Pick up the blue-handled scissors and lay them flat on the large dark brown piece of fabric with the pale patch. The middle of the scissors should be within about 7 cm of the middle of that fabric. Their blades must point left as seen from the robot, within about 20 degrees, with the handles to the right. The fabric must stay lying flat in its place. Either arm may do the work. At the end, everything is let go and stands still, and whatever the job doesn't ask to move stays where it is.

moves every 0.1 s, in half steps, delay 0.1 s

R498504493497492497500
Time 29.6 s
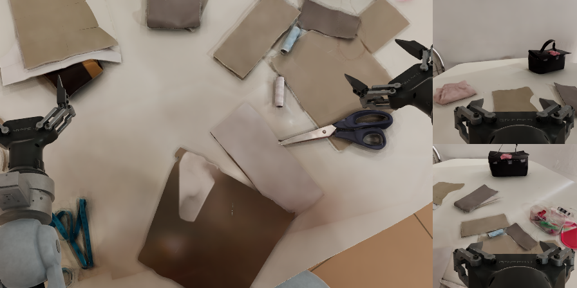C577 R562745342452558566581501558102e644697216 L425743332487527595599498514102e455737172

R497506484493486496500
R499510477490478491500e545422544
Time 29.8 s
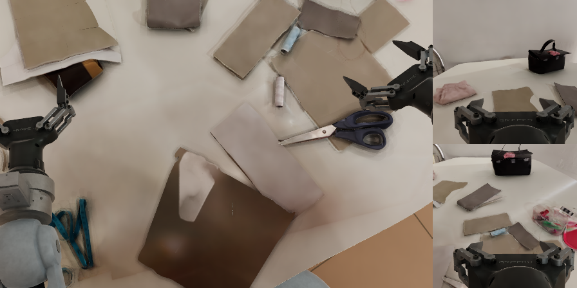C577 R561746341450560563579502561102e646695217 L425743332487527595599498514102e455737172

R499516470489472488500e549402556
R500520466488468484494
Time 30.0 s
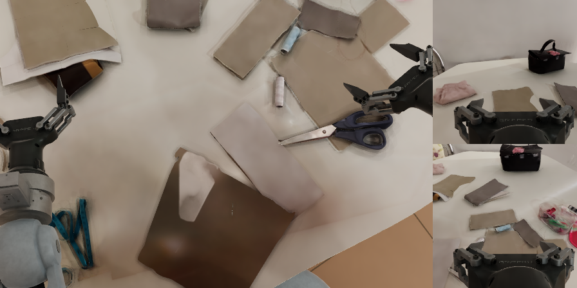C577 R560746339448562559576502565102e649691220 L425743332487527595599498514102e455737172

R498520466488470486494
R497520470490470486487e521428559
